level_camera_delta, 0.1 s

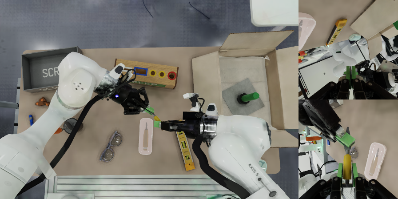R 26 715 -8, -83 55 9, 55 83 5, 21. L -5 734 41, 78 43 -45, 62 -45 64, 4. Camera 904, -1 99 11, 100 1 0

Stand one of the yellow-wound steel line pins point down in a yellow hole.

R500500500500500500483 L500500500500500500496
